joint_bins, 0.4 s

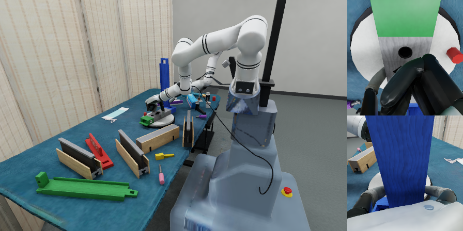R joints 56 -91 -6 -76 -43 59 39, 476 -134 98, 17 94 -30, 98 -20 -7, 63, tips -4 84 135, -14 137 153, -15 87 76, -34 79 72, -51 80 66. L joints -92 -106 -5 -67 -9 50 55, 477 -9 45, -7 -24 -97, 96 -28 0, 64, tips 4 81 136, 19 138 152, 21 87 84, 37 78 73, 54 80 67. Camera 1 906 486, 34 -85 -40, -93 -37 -1

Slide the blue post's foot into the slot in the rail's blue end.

125 119 127 141 124 126 133 170 128 128 128 128 128 128 128 128 128 128 128 128 128 128 128 128 128 128 128 128 128 128 45 128 128 128 128 128 128 128 128 128 128 128 128 128 128 128
